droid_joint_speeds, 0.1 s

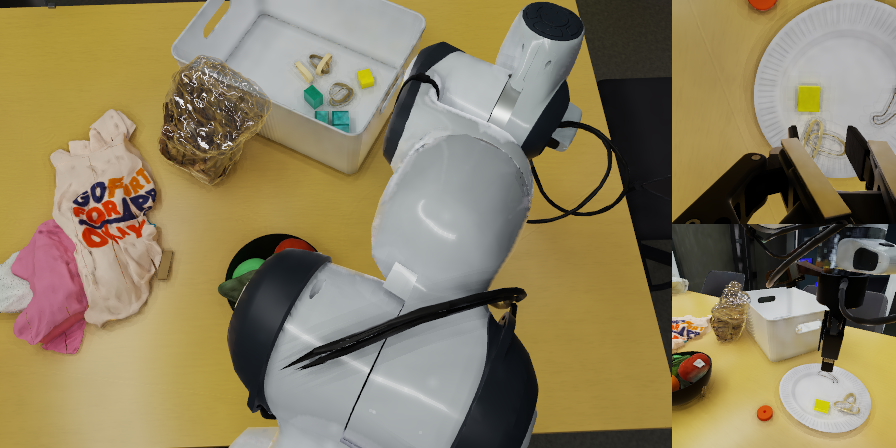R joints -17 0 -18 -126 1 125 44, 427 -301 147, -2 2 -100, 99 16 -2, 39. Camera -2 -5 1014, 40 -5 -92, -14 -99 0

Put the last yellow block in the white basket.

[0.01, 0.05, 0.00, -0.04, -0.01, 0.09, 0.02, 0.55]
